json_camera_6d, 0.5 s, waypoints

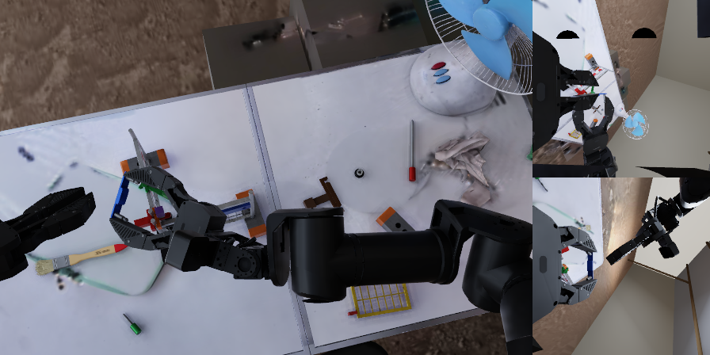R -230 33 897, -87 -31 39, 31 -95 -6, 71. L -287 36 871, 62 -44 65, 78 33 -53, 19. Camera 1112, 0 -34 -94
{"right": {"position": [-0.230, 0.033, 0.897], "rotation": [-0.385, -0.070, -0.920, 0.314, -0.948, -0.059], "gripper": 0.071}, "left": {"position": [-0.287, 0.036, 0.871], "rotation": [-0.023, -0.838, -0.545, 0.781, 0.325, -0.533], "gripper": 0.019}}

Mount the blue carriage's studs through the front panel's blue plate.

{"right": {"position": [-0.146, 0.077, 0.865], "rotation": [-0.479, -0.509, -0.715, 0.421, -0.848, 0.322], "gripper": 0.030}, "left": {"position": [-0.225, 0.124, 0.901], "rotation": [0.133, -0.618, -0.775, 0.818, 0.510, -0.266], "gripper": 0.028}}
